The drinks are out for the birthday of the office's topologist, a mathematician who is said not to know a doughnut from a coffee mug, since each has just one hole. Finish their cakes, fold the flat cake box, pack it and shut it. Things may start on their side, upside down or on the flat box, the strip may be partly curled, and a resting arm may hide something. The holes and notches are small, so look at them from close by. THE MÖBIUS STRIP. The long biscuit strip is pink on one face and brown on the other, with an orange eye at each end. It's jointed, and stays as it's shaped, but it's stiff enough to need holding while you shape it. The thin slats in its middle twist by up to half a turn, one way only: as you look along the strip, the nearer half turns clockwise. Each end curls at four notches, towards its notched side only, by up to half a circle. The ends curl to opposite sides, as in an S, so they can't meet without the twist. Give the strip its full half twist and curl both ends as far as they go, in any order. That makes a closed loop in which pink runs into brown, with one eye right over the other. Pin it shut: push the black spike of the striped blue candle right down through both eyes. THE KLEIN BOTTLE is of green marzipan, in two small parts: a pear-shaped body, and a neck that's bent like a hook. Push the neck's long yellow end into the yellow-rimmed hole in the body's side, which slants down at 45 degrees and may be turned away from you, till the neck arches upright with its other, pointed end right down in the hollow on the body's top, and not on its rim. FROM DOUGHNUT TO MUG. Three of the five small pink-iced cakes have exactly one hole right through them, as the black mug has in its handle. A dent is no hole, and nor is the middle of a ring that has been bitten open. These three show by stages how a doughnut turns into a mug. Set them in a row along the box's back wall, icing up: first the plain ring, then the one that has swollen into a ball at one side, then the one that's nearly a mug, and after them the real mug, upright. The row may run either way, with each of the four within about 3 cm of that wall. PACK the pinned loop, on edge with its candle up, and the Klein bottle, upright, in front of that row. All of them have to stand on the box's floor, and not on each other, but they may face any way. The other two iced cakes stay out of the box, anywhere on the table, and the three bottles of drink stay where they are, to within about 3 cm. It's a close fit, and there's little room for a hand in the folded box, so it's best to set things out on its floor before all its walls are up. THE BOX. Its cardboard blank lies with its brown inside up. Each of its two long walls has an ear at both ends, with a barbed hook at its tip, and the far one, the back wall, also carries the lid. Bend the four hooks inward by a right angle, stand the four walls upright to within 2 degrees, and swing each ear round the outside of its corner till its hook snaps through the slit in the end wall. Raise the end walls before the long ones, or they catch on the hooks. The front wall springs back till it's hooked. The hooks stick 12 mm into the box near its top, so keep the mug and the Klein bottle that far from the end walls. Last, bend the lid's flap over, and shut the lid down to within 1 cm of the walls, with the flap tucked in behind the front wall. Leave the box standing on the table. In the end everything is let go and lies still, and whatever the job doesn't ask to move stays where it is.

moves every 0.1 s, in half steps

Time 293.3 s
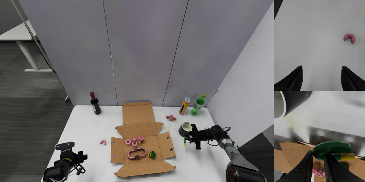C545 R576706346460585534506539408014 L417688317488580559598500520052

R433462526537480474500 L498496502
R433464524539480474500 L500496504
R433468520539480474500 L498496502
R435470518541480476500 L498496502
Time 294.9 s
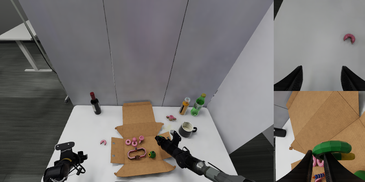C545 R529701342457553573563576482014 L417688317488580559598500520052

R446508467528474496500 L498496502
R448508467524476497500 L500496502
R448512461522476499500 L498496502
R447516457522474501500 L498496504
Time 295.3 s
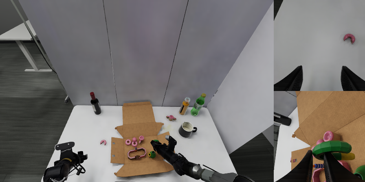C545 R521705336449547572566575498014 L417688317488580559598500520052

R452518459520474499500 L498496502
R458518462516478499500 L500496502
R464516468512482501500 L500496502
R470514472510484501500 L498496502
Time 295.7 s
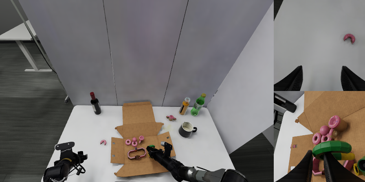C545 R515710330441544568567573511014 L417688317488580559598500520052

R477510475510486499500 L498498502
R483504483508490502500 L498498502
R487504485506492502500 L500498502
R489504487506492502500 L500496502
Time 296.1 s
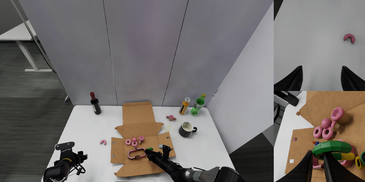C545 R513712327439543566567573515014 L417688317488580559598500520052

R489504487506492500500 L498498502
R489504487504492502500 L498498502
R487504489504494502500 L498498502
R489504487504494502500 L500496502
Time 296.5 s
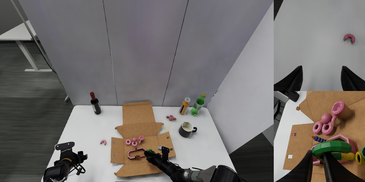C545 R511714325437544564567572518014 L417688317488580559598500520052

R491500490504496502500
R496496496
R496492498
R498492500
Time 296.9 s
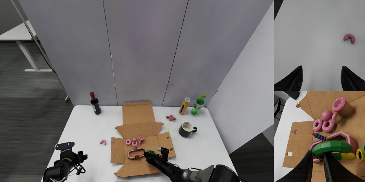C545 R511715325436544563567572518014 L417688317488580559598500520052

R498492500
R498492500
R498492500
R498492500
R498492500
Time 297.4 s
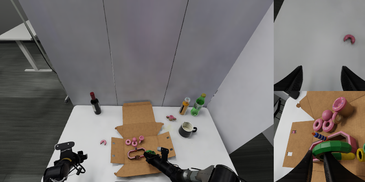C545 R511715324436544563567572519014 L417688317488580559598500520052

R498492500
R500492500
R500496500
hold
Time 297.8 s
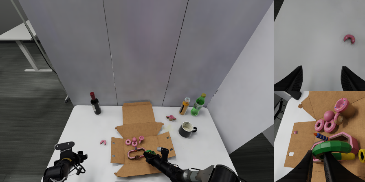C545 R510714324435542564567572520014 L417687317488580559598500520052

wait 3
R502502502
R504506502
R506510504502500502500
R506512502
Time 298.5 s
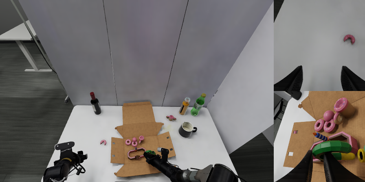C545 R511715324435541564566572521014 L417687317488580559598500520052

R506512504
R506512504500502504500
R504508504
R504504504
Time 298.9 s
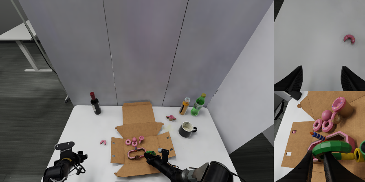C545 R511717324435540564566572521014 L417687317488580559598500520052

R502500504
R502500504
hold
hold
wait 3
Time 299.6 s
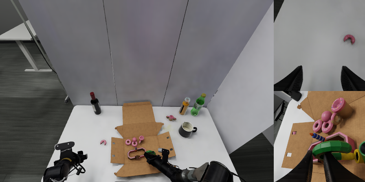C545 R511717325435540565565573521014 L417687317488580559598500520052

hold
hold
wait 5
R502504500
R504506500
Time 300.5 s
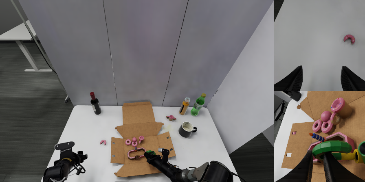C545 R512717325435540565565573520014 L417687317488580559598500520052

R508508502
R508506502
R510508501
R512510501
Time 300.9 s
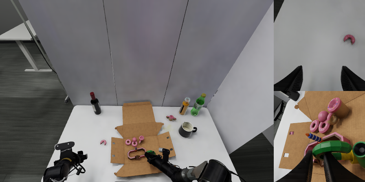C545 R513719326435541564566573520014 L417687317488580559598500520052

R514512501
R514510501
R510506499
R508506500
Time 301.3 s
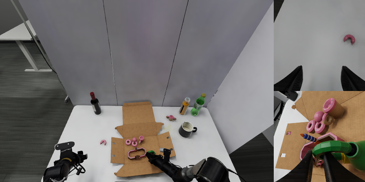C545 R514720326435541564566573520014 L417687317488580559598500520052

R508506500
R508504500
R506502498
R504500498
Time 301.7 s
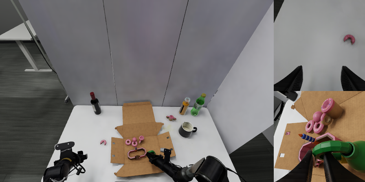C545 R515721326435540564565573520014 L417687317488580559598500520052

R504500498
R504500498
R502500498
R502500496
R502500496
R502500498
R502500498
R502500496
R504500498
R502500496
R502500498500500500514
R502500498500500500511
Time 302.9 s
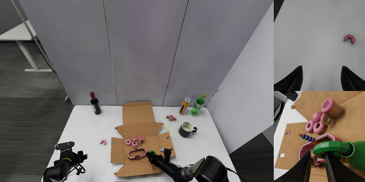C545 R515721326435540564565573521022 L417687317488580559598500520052

R504500498500500500506
R504500498
R502500496
R502500496
R502500496
R502500496
R502500496
R502500496
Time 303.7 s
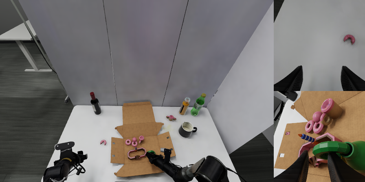C545 R515721326435540564565573520025 L417687317488580559598500520052

hold
hold
hold
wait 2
R502498496
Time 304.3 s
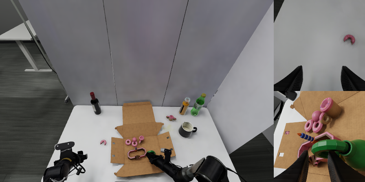C545 R516721326435541564566573520025 L417687317488580559598500520052

R505498490
R509496485
R511492483
R513490481
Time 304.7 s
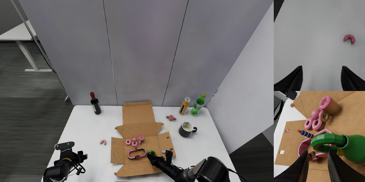C545 R517721323435541564566573520025 L417687317488580559598500520052

R517488479
R523480481504502502500
R529470482506504502500
R532450504514506497500
